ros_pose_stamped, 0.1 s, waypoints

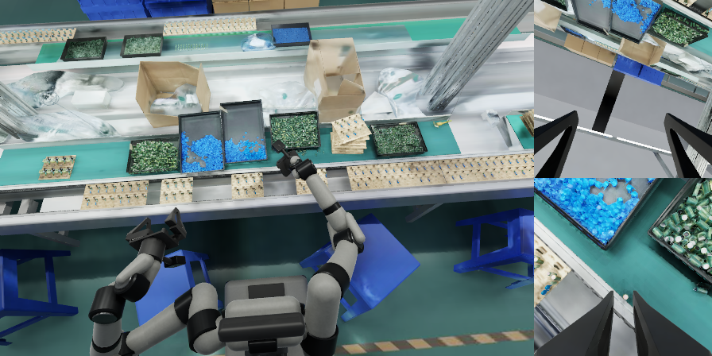R 605 -104 31, 46 41 -79, 67 -75 0, 19. L 279 256 376, 92 1 -39, -14 94 -32, 90. Camera 38 -25 1090, 43 -2 -90, -7 -100 -2
right_pose: {position: {x: 0.6048, y: -0.1043, z: 0.0309}, orientation: {x: -0.883, y: -0.337, z: -0.305, w: 0.117}}
right_gripper: {position: 0.0194}
left_pose: {position: {x: 0.2794, y: 0.2561, z: 0.3764}, orientation: {x: -0.150, y: 0.821, z: -0.094, w: 0.543}}
left_gripper: {position: 0.0895}

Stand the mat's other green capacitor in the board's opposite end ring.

right_pose: {position: {x: 0.6088, y: -0.1046, z: 0.0269}, orientation: {x: -0.881, y: -0.339, z: -0.310, w: 0.117}}
right_gripper: {position: 0.0202}
left_gripper: {position: 0.0893}
